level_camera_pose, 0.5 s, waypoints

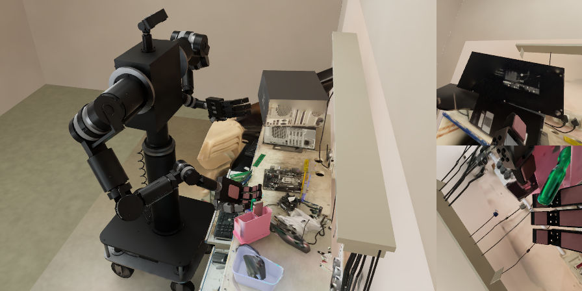R 158 1177 1267, 53 60 -60, 80 -12 59, 45, tips -24 93 159, -29 136 164, -34 158 141, -32 177 114. L 115 1119 2023, 74 60 -30, -56 80 20, 122, tips -34 -91 164, 70 -223 214, 64 -250 188, 62 -267 155. Camera 1323, 0 56 83, 100 0 0
R539794567553560440580488559045t500500500i500500500m500500500r500500500 L529780756574560470444580520122t500500500i500500500m500500500r500500500

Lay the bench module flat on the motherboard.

R537783572553560440580488558044m500501501r500501501
